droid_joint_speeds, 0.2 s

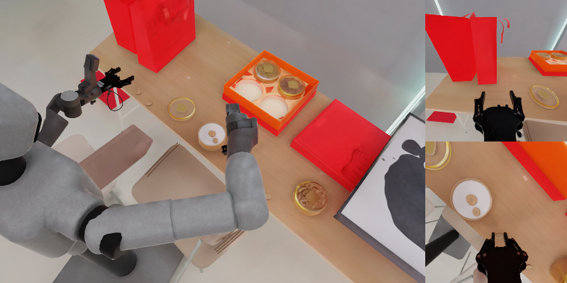R joints 95 54 -119 -83 88 52 6, 486 -308 53, 18 11 -98, 50 -86 -1, 25. L joints 1 9 2 -103 -7 26 -6, 569 231 134, 96 -16 -25, -16 -99 1, 70. Camera -52 -515 1096, 45 25 -86, 47 -88 0

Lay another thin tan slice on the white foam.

[-0.08, -0.36, 0.23, 0.22, 0.59, 0.19, -0.55, 0.73, 0.00, 0.00, 0.00, 0.00, 0.00, 0.00, 0.00, 0.00]
